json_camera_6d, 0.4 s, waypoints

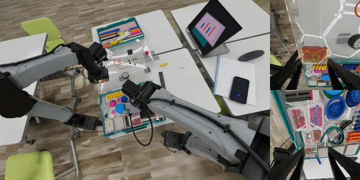R 55 102 525, 9 36 93, -18 -91 37, 59. L -202 -61 616, 9 38 92, 97 -26 1, 64. Camera 618, -10 -36 -93
{"right": {"position": [0.055, 0.102, 0.525], "rotation": [-0.981, 0.194, 0.015, -0.175, -0.913, 0.368], "gripper": 0.059}, "left": {"position": [-0.202, -0.061, 0.616], "rotation": [-0.245, -0.888, 0.389, 0.965, -0.262, 0.012], "gripper": 0.064}}

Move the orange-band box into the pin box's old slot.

{"right": {"position": [0.074, 0.118, 0.585], "rotation": [-0.962, 0.273, 0.003, -0.250, -0.886, 0.391], "gripper": 0.058}, "left": {"position": [-0.202, -0.061, 0.616], "rotation": [-0.246, -0.888, 0.390, 0.965, -0.261, 0.013], "gripper": 0.023}}
